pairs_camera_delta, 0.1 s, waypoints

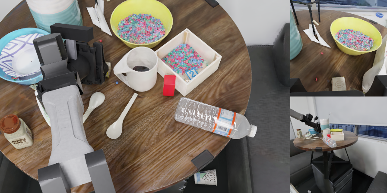R -122 -73 852, 34 -44 83, 94 17 -30, 42. Camera 761, 0 -49 -87

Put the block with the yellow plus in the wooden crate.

position x=+6 y=+4 z=+29 rotation rx=-1.6 ry=-0.1 rz=-1.1 grip=+1
